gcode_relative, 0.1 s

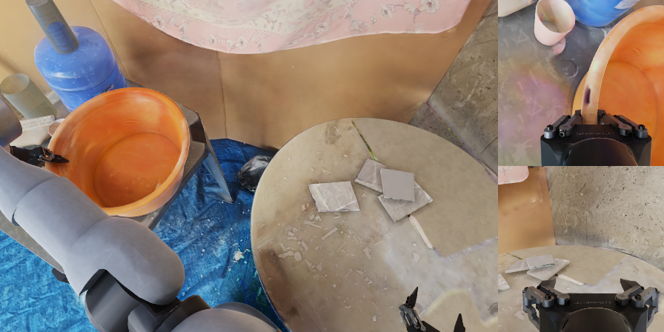R 427 -221 138, 96 14 -24, 14 -99 -2, 102. L 27 817 89, 50 -2 -86, 76 -47 46, 17. Camera 59 57 960, 35 32 -88, 68 -74 0

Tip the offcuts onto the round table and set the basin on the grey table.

T2 G91 G1 X0.3 Y0.4 Z-0.4 A0.0 B0.0 C0.0 S0.0
